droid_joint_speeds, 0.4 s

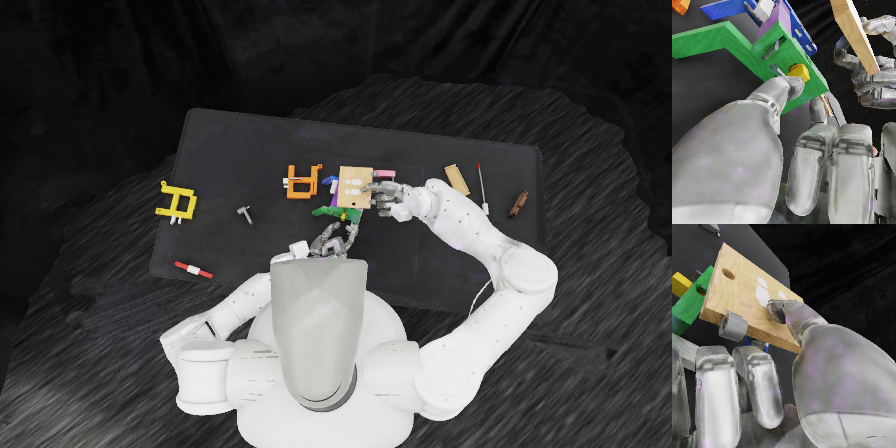R joints 76 -48 -11 83 20 -5 -32, 497 -89 160, 9 99 -12, -9 13 99, 10, tips -40 -86 194, -40 -102 194, -24 -78 98, -3 -82 92, 18 -87 80. L joints 14 -32 34 92 88 -13 -22, 407 -34 90, 92 -35 17, -36 -93 7, 17, tips -42 79 195, -42 104 194, -25 75 101, -5 78 96, 15 80 86. Camera 42 -27 1288, 30 1 -96, 2 -100 -1

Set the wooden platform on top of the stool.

[0.09, 0.06, -0.24, -0.03, 0.28, 0.00, 0.15, 1.00, 0.000, 0.000, 0.000, 0.000, 0.000, 0.000, 0.000, 0.000, 0.000, 0.000, 0.000, 0.000, 0.000, 0.000, 0.000, 0.00, 0.00, 0.00, 0.00, 0.00, 0.00, 0.00, 0.79, 0.000, 0.000, 0.000, 0.000, 0.000, 0.000, 0.000, 0.000, 0.000, 0.000, 0.000, 0.000, 0.000, 0.000, 0.000]
